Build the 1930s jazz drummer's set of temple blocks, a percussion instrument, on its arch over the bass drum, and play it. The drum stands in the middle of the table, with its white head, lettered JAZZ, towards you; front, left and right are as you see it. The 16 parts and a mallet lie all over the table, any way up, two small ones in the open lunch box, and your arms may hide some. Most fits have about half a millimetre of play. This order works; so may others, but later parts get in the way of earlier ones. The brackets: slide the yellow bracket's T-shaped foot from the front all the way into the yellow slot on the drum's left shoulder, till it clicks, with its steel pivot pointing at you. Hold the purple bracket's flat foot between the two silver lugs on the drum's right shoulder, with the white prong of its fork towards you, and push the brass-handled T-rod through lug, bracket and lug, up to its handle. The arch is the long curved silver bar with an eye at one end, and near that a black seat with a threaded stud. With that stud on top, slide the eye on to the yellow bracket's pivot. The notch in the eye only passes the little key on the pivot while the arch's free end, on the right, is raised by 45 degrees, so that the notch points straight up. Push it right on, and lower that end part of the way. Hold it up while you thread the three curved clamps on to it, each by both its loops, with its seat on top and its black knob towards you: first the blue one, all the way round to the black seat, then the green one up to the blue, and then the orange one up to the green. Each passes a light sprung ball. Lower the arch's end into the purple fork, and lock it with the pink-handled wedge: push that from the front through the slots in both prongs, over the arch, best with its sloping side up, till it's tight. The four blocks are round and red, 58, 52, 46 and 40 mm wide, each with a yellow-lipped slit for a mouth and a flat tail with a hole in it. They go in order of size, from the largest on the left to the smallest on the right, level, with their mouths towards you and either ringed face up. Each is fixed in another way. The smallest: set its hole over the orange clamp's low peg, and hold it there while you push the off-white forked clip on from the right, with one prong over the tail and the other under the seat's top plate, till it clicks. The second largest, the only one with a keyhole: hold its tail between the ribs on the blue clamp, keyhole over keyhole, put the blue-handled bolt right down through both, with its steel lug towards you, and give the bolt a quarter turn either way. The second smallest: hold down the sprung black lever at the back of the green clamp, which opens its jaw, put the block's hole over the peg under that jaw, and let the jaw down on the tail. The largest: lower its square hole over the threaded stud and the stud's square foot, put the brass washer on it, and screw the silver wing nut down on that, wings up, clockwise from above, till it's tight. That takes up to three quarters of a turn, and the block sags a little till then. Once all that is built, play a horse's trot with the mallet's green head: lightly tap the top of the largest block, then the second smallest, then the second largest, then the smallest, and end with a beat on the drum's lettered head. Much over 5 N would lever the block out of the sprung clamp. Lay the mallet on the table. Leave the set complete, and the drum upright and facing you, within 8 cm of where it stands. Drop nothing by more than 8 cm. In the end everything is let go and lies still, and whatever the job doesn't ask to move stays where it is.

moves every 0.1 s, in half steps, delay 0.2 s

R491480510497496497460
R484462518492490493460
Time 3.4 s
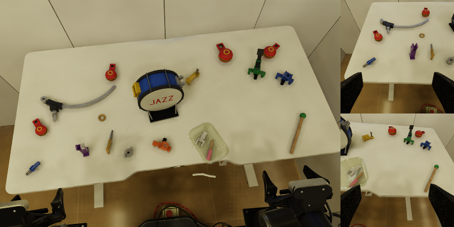C564 R575664292496550587599490510100 L415666276487558580599500516100

R469430543486482490460
R456408564483476487476
R448404587483474487490
R444412600485474487500
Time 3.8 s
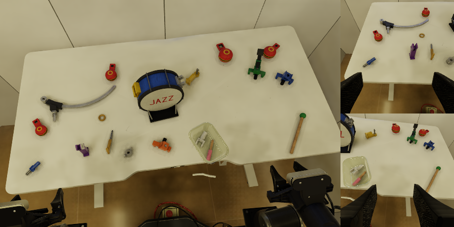C564 R571656296493558581597486518044 L415666276487558580599500516100

R449434598488478490500
R457452592490480491500
R463464585492482493500
R475474559495488496500
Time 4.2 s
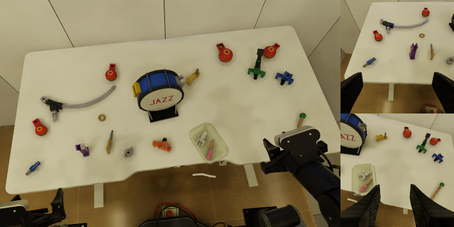C564 R562645311486566574593483533043 L415666276487558580599500516100

R478480562497490497500
R473484571495488496500
R469484587493488496500
R477488564497490497500
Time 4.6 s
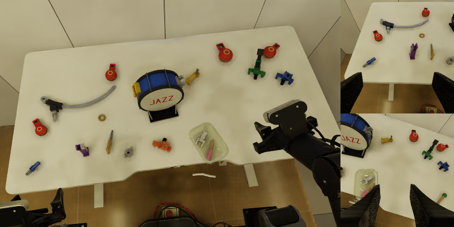C564 R558642320483570569590483540043 L415666276487558580599500516100

R479492565497492497500
R475498574497490497500
R471498587496488499500
R479500567498490499500
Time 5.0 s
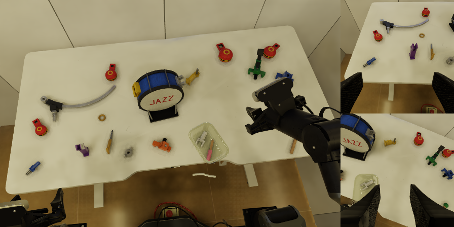C564 R554642331480574565587483546043 L415666276487558580599500516100

R479506565498492499500
R479508573496492499500
R475512586496490499500
R482510563498492499500
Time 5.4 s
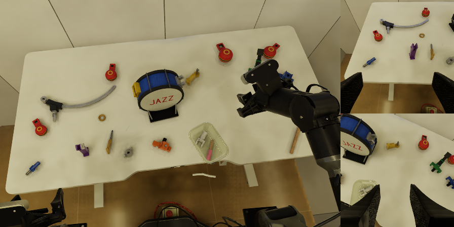C564 R550645341477577560584484552043 L415666276487558580599500516100

R482516561498492499500
R480520569498492499500
R476526583496492499500
R484520562498494499500
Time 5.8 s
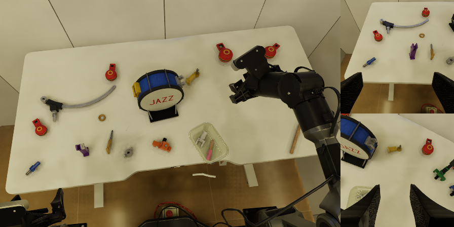C564 R546648351475579555581486557043 L415666276487558580599500516100

R485524560498494499500
R483530566500492500500
R480538577498490499500
R487528559500494500500
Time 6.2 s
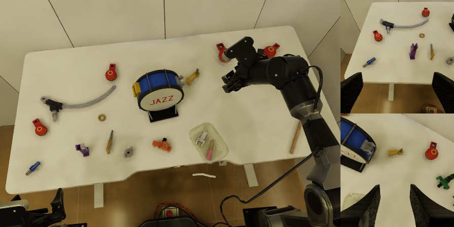C564 R542654361473581551578487561043 L415666276487558580599500516100

R488532557500494500500
R487538561500494500500
R484546570498492501500
R489534553
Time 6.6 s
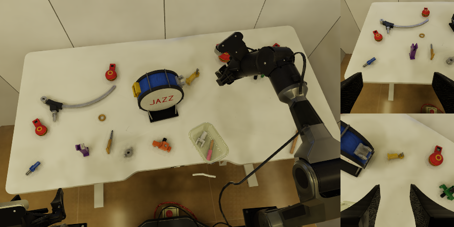C564 R539661369471583548575489565043 L415666276487558580599500516100

R489538551498496501500
R488546555500494500500
R486556563498492499500
R491542547
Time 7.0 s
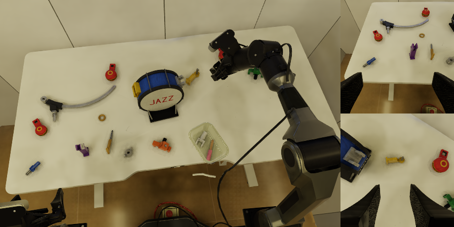C564 R537669377469584544573491568043 L415666276487558580599500516100

R491544545499496502500
R491550547499494502500
R488562555499494502500
R494546542
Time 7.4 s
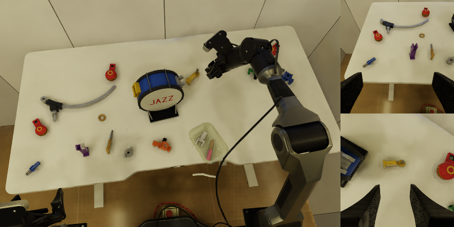C564 R534678383467585541570493571043 L415666276487558580599500516100

R495546538499496502500
R495544538
R495546538501496502500
R496544534499496502500
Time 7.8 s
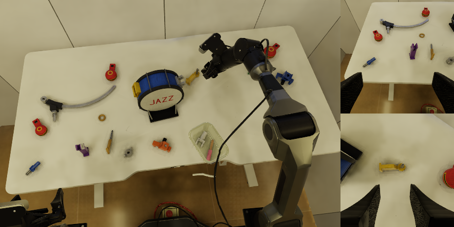C564 R532687389466586538568495573043 L415666276487558580599500516100

R498536529
R501526525
R501522519502498501500
R503516520
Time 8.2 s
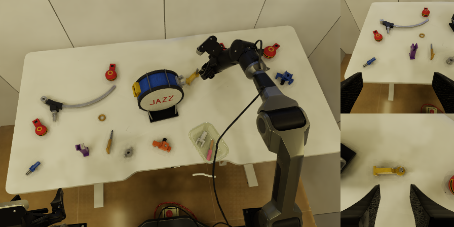C564 R531695392465587535566497575043 L415666276487558580599500516100

R503514520
R503514520
R503514520502500501500
R501512517
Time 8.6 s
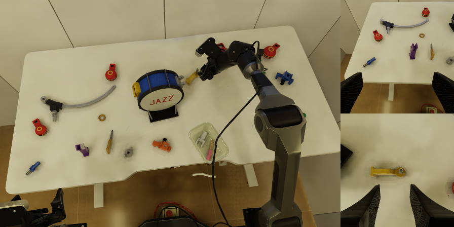C564 R531698393464587535565497576043 L415666276487558580599500516100

R502508513
R504504509
R504500509
R504500509
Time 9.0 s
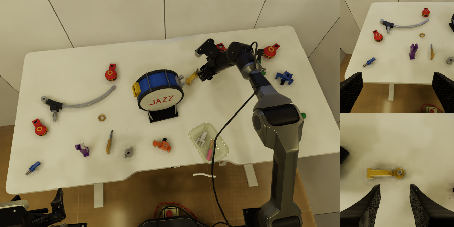C564 R530700394464587534565497576043 L415666276487558580599500516100

R504498509
R504498509
R504500507
R503500505
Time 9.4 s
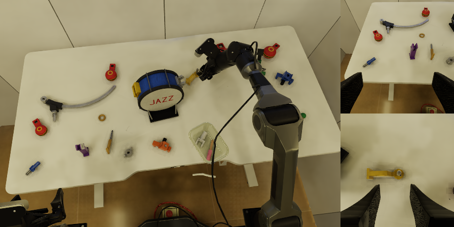C564 R530700395464587535565497576043 L415666276487558580599500516100

hold
hold
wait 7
R496508505499498502474
R495516509499498502474
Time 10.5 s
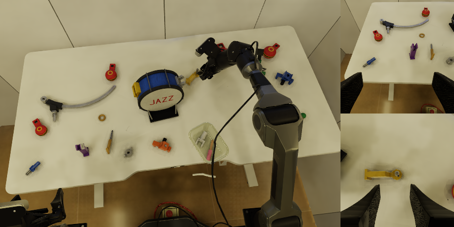C564 R531700395464586535565496576043 L415666276487558580599500516100

R490528514497498503487
R487534515
R491526510
R490522505
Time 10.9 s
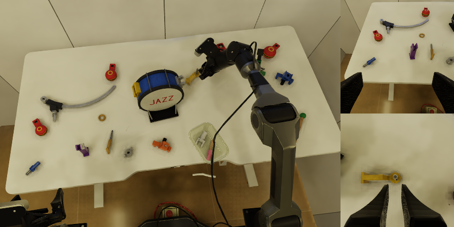C564 R530703398463586535565497576018 L415666276487558580599500516100

R486520504
R487516502
R487516501
R487514502
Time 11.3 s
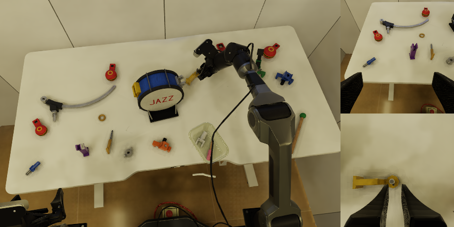C564 R529707399463586534565498576018 L415666276487558580599500516100

R484512504
R485510502
R483512501
R483512501
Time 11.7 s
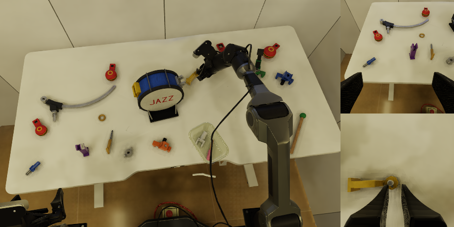C564 R529710400463586534565498576018 L415666276487558580599500516100

R485508500
R488504497
R490500497499498502482
R490500497499498502482
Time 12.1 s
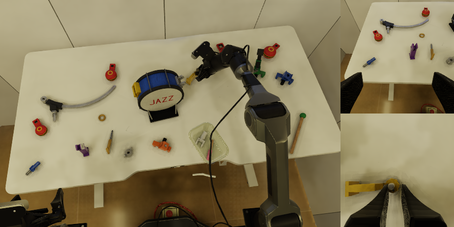C564 R528711401463586534565498576018 L415666276487558580599500516100

R491500495500498500494
R491500495500498500494
R493500496498498499494
R493500496
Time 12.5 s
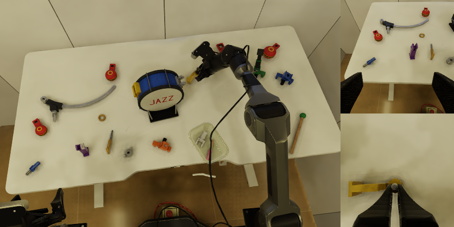C564 R528711401462586534565498576007 L415666276487558580599500516100

R493500496
R494500492
R492500491
R492500491
R494500492
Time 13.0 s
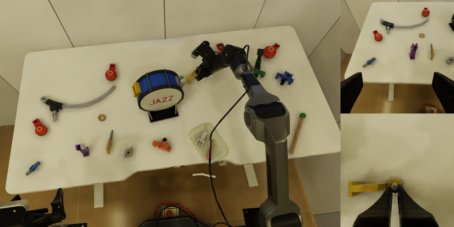C564 R527711402462586535565498576007 L415666276487558580599500516100

R495500490
R495500490
R493500490
R493500490
R495500490
R495500490
R493502490
R493502490
R493500490
R495500490
R495502490
R495500490
R493500490
R493500490
R493500490
R495500490
R495500490
R495500490
R493500490
R493492490
R495482490
R497460489498500499494
R499438489
R518436480500514500494
R534444470502528501494
R551468459500540500494
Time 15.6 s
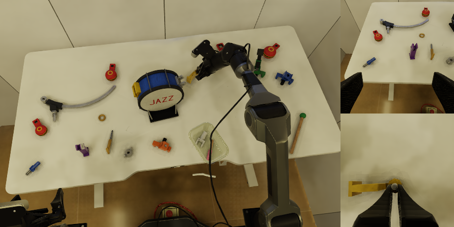C564 R528706400462586534566499575007 L415666276487558580599500516100

R563488456502546499494
R571494456502548499494
R575494457502550499494
R576492460504552501494
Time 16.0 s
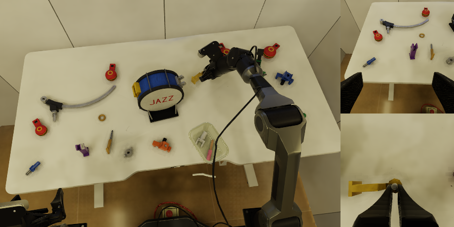C564 R536703392472587540581499558007 L415666276487558580599500516100

R575490457504552501494
R575492457504550501494
R575492455502550499494
R573492455502550499494
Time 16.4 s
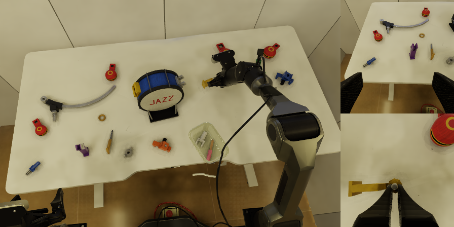C564 R548703384484587547595499533007 L415666276487558580599500516100

R574494453502550499494
R574494453504550501494
R574494453504550501494
R574494453504550501494
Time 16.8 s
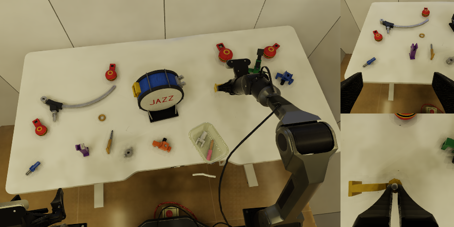C564 R560703377499588548600498505007 L415666276487558580599500516100

R572494452504550499494
R573494450502550499494
R573496450502548499494
R574498446500550500494
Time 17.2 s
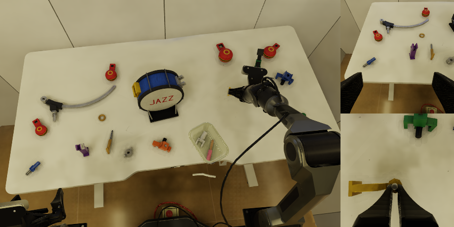C564 R572703369514587547597498476007 L415666276487558580599500516100

R577500443500550500494
R577500441499550498494
R577500441499550498494
R573502442499548498494
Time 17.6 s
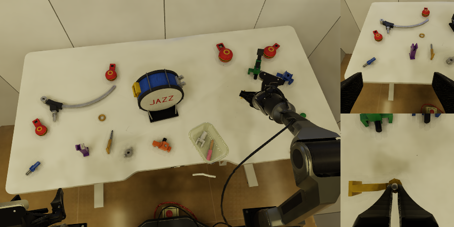C564 R583703362526587543587499451007 L415666276487558580599500516100

R566504446499542498494
R547504459499530498494
R531514472499518498494
R521524479497512495494
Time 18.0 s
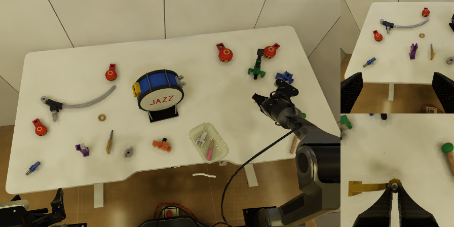C564 R593703355534587536573499431007 L415666276487558580599500516100

R516528482497508495494
R513524485497506497494
R508526488
R505524491
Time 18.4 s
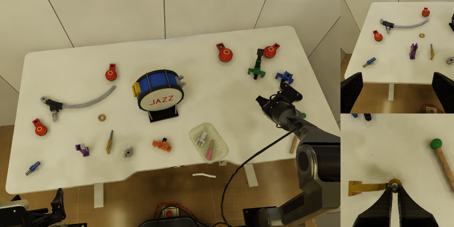C564 R596706353538586534569498427007 L415666276487558580599500516100

R505526491
R505526491
R505522491
R503520490
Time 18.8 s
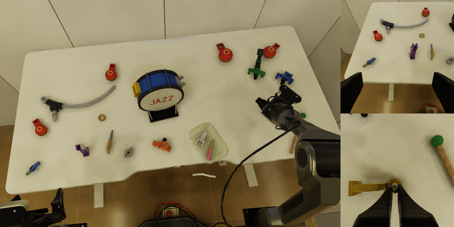C564 R596709353538586534568498427007 L415666276487558580599500516100

R503520490
R503516490
R503514490
R503510488
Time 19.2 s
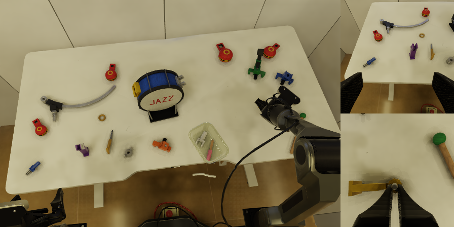C564 R596710353538586534568499427007 L415666276487558580599500516100

R503510488
R503510488
R503508490
R503508490
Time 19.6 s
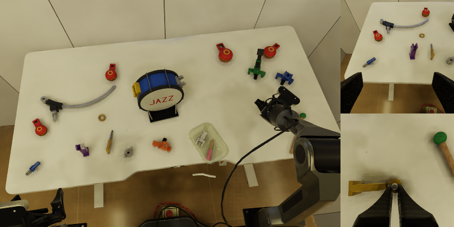C564 R596711353538586534568499427007 L415666276487558580599500516100

R503508490
R503508490
R503508488
R503508490
R504506495
R503504497
R501504496
R503502497
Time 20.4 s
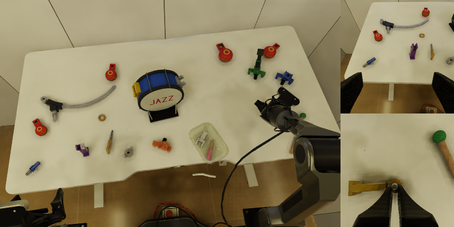C564 R596711353538586533569498427007 L415666276487558580599500516100

R503504497
R503504497
R501504496
R503504497
R503504497
R503504497
R503502497
R503502497
R501504496
R501502496
R501502496498500499514
R501504496498500499510
R501502496498500499506
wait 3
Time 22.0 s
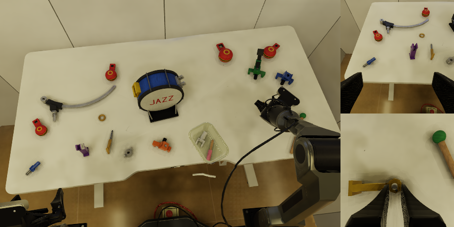C564 R596711352538586533569498427017 L415666276487558580599500516100

hold
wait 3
R495490494
R491480489
R483458480500498500527
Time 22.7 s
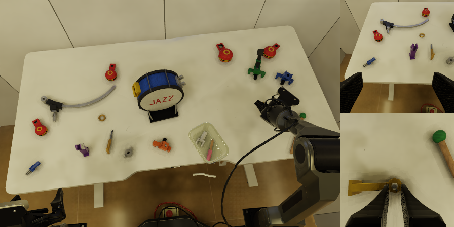C564 R596711352538587533569497427017 L415666276487558580599500516100

R479436473501496498527
R479422465495482496515
R481416457489472495500
R483412449483462493500
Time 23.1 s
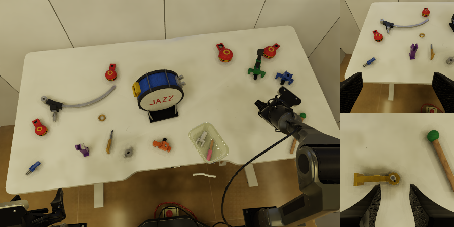C564 R594704349537587533570497429043 L415666276487558580599500516100

R486412446481456493500
R486410446481454493500
R487404451483452493500
R489402451483454493500
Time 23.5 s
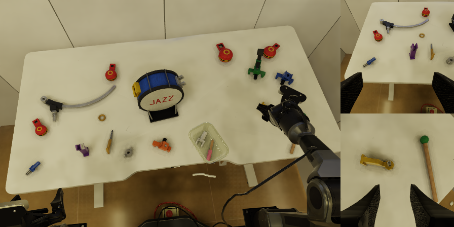C564 R591691340532589531585487448043 L415666276487558580599500516100

R491402452483454493500
R491406452483454493500
R491406452485452494500
R495442476487452496500
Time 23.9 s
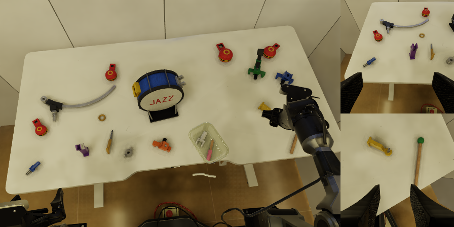C564 R589676331527592529594480474043 L415666276487558580599500516100

R498474501488452499500
R502514530491452502500
R502538551492452506500
R501532546496466505500
